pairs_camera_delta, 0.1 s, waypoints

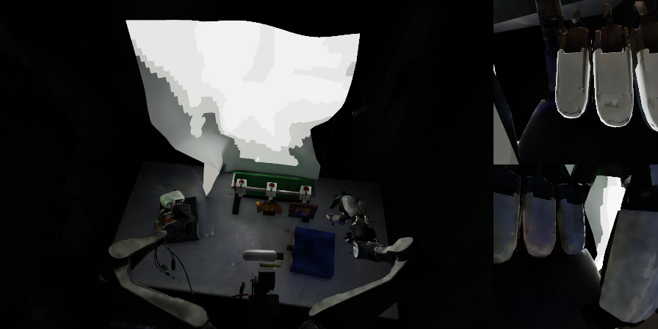R 339 188 1220, -80 -7 60, -36 85 -39, 22, tips 44 96 68, 47 48 74, 26 76 7, 41 75 -7, 54 72 -21. L -286 211 1314, 42 22 88, -60 -66 45, 40, tips 45 -103 69, 44 -37 72, 25 -71 7, 30 -78 -17, 50 -69 -22. Camera 1288, -2 -56 -83

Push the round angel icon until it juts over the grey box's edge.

R: position x=+0 y=+0 z=+0 rotation rx=-0.7 ry=-0.6 rz=-0.2 grip=+7 thumb thumb_x=+0 thumb_y=-1 thumb_z=+0 index index_x=+0 index_y=+2 index_z=-1 ring ring_x=+0 ring_y=+0 ring_z=+0 little little_x=+0 little_y=+0 little_z=+0 | L: position x=-16 y=+10 z=-8 rotation rx=-0.2 ry=+0.4 rz=+0.7 grip=+5 thumb thumb_x=+0 thumb_y=+0 thumb_z=+0 index index_x=+0 index_y=+0 index_z=+0 ring ring_x=+0 ring_y=+0 ring_z=+0 little little_x=+0 little_y=+0 little_z=+0
